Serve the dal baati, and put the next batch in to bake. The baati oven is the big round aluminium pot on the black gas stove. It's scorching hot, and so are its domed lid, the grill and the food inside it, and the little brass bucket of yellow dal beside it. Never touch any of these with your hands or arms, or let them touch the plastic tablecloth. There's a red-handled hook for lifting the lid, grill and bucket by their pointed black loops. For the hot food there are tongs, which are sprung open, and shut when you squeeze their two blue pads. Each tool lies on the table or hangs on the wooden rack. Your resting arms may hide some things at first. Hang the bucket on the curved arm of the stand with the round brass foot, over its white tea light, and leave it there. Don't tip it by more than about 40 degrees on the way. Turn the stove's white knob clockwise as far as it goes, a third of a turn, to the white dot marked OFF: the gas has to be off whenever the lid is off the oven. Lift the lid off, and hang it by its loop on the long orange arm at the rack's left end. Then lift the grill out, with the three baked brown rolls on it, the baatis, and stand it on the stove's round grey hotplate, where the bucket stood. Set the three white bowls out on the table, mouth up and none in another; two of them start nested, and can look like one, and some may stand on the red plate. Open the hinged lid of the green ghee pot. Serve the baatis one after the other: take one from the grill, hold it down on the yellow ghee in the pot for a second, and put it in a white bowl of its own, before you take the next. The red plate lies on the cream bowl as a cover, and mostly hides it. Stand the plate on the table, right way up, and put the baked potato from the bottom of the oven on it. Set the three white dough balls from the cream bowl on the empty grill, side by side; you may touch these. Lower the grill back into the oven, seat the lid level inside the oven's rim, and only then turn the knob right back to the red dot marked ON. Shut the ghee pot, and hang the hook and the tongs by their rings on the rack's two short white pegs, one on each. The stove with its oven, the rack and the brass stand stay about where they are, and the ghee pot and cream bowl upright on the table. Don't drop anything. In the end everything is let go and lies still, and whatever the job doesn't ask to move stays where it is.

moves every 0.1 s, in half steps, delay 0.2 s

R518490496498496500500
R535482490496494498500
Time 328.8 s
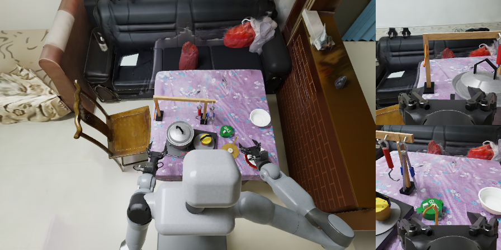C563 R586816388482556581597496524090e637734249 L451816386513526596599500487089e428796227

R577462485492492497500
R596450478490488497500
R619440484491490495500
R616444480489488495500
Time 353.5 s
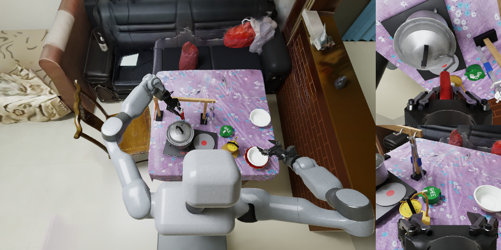C563 R605806378461564566585498552090e631689267 L489790420552581474551494586023e408724357

R385534496511466509500e535584506
R366532494513460508500e534592516
R354530494517456508500e531598524
R342522491519452508500e528600535
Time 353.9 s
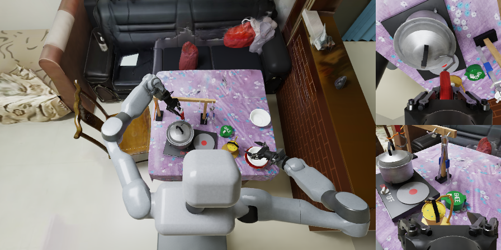C563 R583814376443559558570496572090e637704268 L489790420552581474551494586023e408724357

R333518484521446504500e522600548
R326510481526442501500e516598563
R321504473530438500500e507594576
R324502465532436498500e501586589
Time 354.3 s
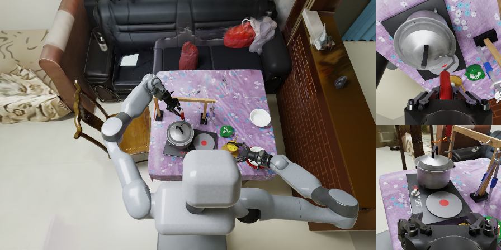C563 R552819372424551541539484591090e642722276 L489790420552581474551494586023e408724357

R332502458534432496500e492576600
R343502451537430493500e481564611
R357504451543430489500e472548618
R375506451546428484500e464532621
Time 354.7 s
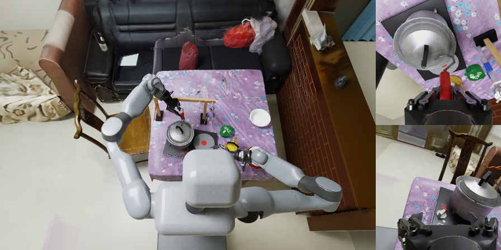C563 R517822362414549511486457589090e640737297 L489790420552581474551494586023e408724357

R391510451548428482500e455518624
R412516458550428480500e448502623
R431522464552430478500e440486620
R449526480554432477500e435470615
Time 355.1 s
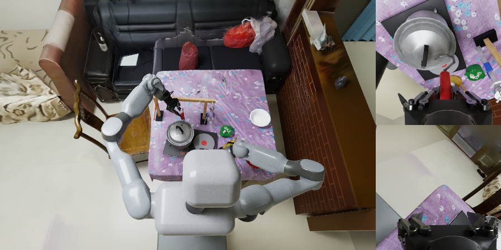C563 R500825353421560490446438557090e633741317 L489790420552581474551494586023e408724357

R467526490553434475500e430458605
R481526508553438473500e427448595
R492522519551440472500e426440586
R500518532551444472500e424434574
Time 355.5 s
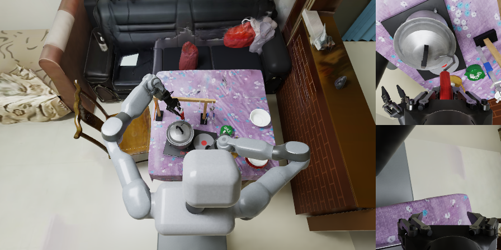C563 R494832352440579485420439501090e620734337 L489790420552581474551494586023e408724357

R505514544549448474500e427432561
R512508547545452474500e429432549
R512502553543458475500e434434540
R512498553539462475500e437438532
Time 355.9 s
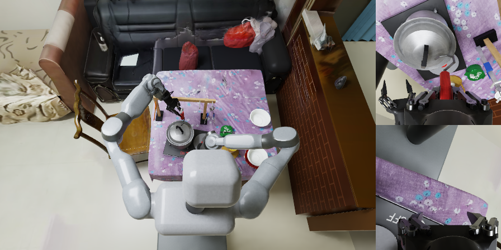C563 R496835361460592497420463453090e607722350 L489790420552581474551494586023e408724357

R512494547534466478500e444444523
R509490543528472482500e454452516
R509490537522478485500e465460510
R507492527517484490500e473472507
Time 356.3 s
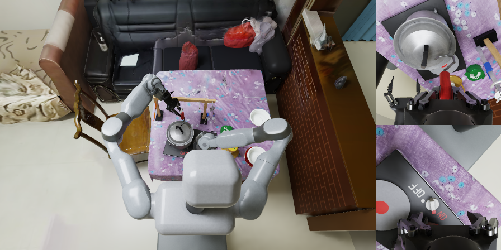C563 R499834373474596514431491428090e596711355 L489790420552581474551494586023e408724357

R504496516509490493500e484482504
R502500504e492492501
hold
hold
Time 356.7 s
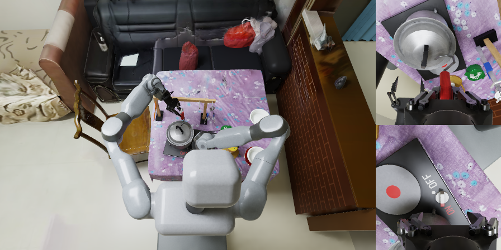C563 R499833375477596517435498424090e593707356 L489790420552581474551494586023e408724357

R502500504
R502500504
hold
hold
hold
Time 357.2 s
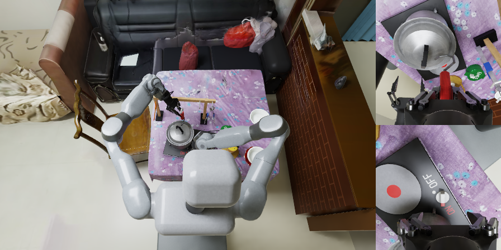C563 R499833376477596518435498424090e592708356 L489790420552581474551494586023e408724357

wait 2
R500520500500500502460
R500540500498500502460
R503554496494502503460
R502552498496502502466
R503532496496500500478
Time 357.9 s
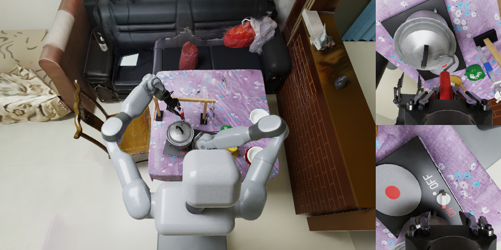C563 R499840376475595517435497424043e592711357 L489790420552581474551494586023e408724357

R501514494498500500489
hold
Re494494501
Re494492501
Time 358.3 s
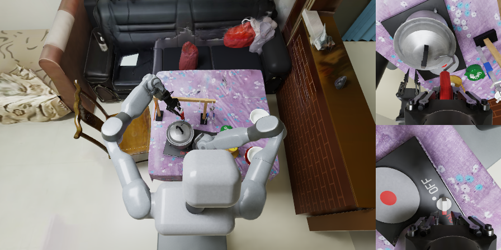C563 R500843376475595517435496424027e591714358 L489790420552581474551494586023e408724357

hold
hold
hold
hold
